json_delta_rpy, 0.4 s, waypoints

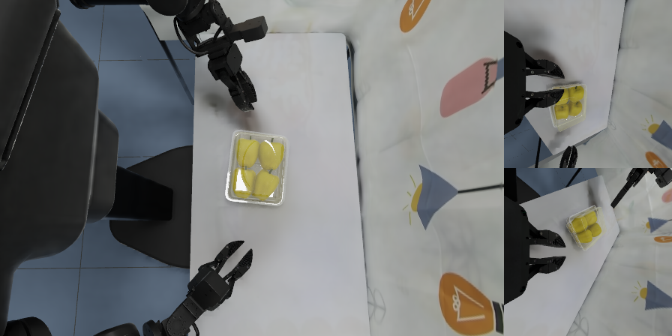R 227 -160 132, 54 54 -64, 71 -71 0, 22. L 248 223 140, 42 -49 -76, -23 -87 43, 27. Camera 256 -98 889, 0 19 -98, 100 -1 -1

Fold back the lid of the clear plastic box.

{"right": {"position": {"x": -14.0, "y": 49.2, "z": -48.3}, "rotation": {"roll": -1.7, "pitch": 1.5, "yaw": 23.4}, "grip": 0.00}, "left": {"position": {"x": 4.5, "y": 6.3, "z": -40.1}, "rotation": {"roll": -18.2, "pitch": 18.3, "yaw": -11.6}, "grip": 0.22}}
